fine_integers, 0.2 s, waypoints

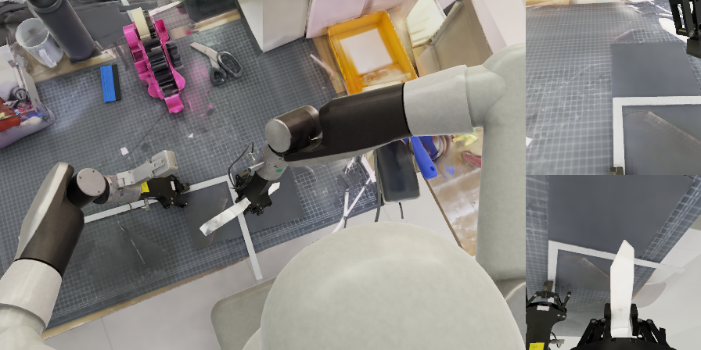R 330 38 111, -18 42 -89, -95 -30 5, 22. L 433 156 15, -2 -68 -73, -100 4 -1, 0. Camera 120 72 1071, 26 -9 -96, -33 -94 0
32983,3778,11150,-22778,16984,5961,2198,43280,15569,1462,17478,-18172,6931,0

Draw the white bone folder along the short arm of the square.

39338,147,6927,-22134,18732,4646,0,43081,15739,1069,17555,-18178,6810,0
